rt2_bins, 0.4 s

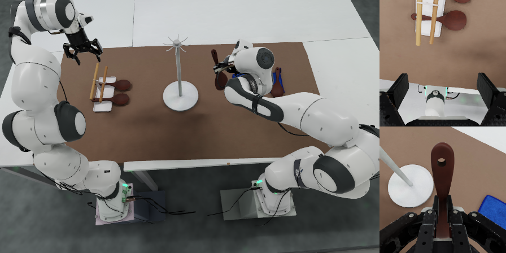R 479 -146 299, 57 34 -75, 52 -85 0, 14. L 487 443 345, -20 -2 -98, 15 -99 -1, 88. Camera -240 -7 1156, 43 1 -90, -3 -100 -2

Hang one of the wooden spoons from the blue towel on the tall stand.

0 103 178 158 144 106 140 255 128 128 128 128 128 128 0
